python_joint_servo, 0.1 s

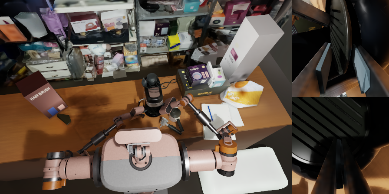R joints 137 -64 -136 -85 60 70 -19, 509 -151 36, 32 49 -81, 84 -55 0, 0. L joints -99 -89 145 -91 -18 30 110, 499 -54 45, 46 -79 -42, -7 43 -90, 24. Camera -150 -23 1301, 52 -2 -85, -6 -100 -1
right.servo_j([2.390, -1.118, -2.371, -1.487, 1.053, 1.218, -0.326])
right.gripper.move(0.000)
left.servo_j([-1.736, -1.547, 2.523, -1.593, -0.316, 0.531, 1.911])
left.gripper.move(0.024)

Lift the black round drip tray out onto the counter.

right.servo_j([2.398, -1.122, -2.376, -1.480, 1.055, 1.231, -0.329])
left.servo_j([-1.738, -1.549, 2.523, -1.585, -0.319, 0.525, 1.919])
left.gripper.move(0.000)
